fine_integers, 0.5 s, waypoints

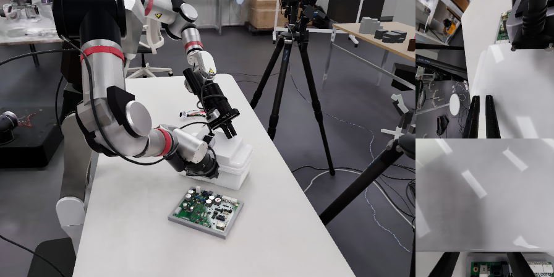R 259 -153 65, 33 49 -81, 83 -56 0, 70. L 368 -66 157, 36 -66 -66, -77 20 -61, 7. Camera 124 -1061 749, 14 85 -51, 99 -16 0
25944,-15295,6497,-24161,-12828,-7881,7002,36828,-6552,15663,14908,-23979,12645,730

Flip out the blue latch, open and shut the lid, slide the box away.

26026,-15084,6466,-24162,-12945,-7814,4164,36652,-6551,15362,14894,-23997,12553,776
